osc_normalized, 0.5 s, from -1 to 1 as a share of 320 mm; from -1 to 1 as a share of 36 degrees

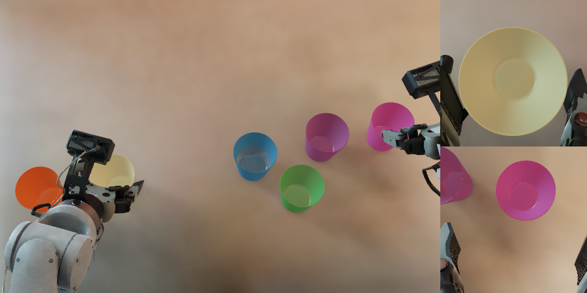R 491 -331 163, 63 11 -77, 17 -99 0, 105. L 521 183 67, 64 -30 -70, -42 -91 0, 88. Camera 191 50 994, 36 -7 -93, -18 -98 0

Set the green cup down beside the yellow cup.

[-0.094, 0.317, -0.004, 0.030, -0.093, 0.244, -0.76, -0.022, 0.025, 0.153, 0.000, 0.000, 0.000, -0.76]
